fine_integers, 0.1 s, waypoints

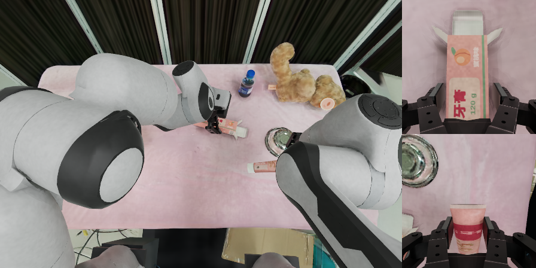R 319 -255 216, 0 4 -100, -100 -2 0, 35. L 521 -75 29, -10 -41 -91, -97 23 1, 56. Camera 154 -4 825, 37 1 -93, 4 -100 1
31860,-25518,21585,-22216,21788,514,3480,52093,-7516,2902,17246,-21689,3731,5595

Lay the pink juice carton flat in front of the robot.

31863,-25515,21598,-22057,21828,557,20,52097,-7515,2902,17357,-21607,3833,4179
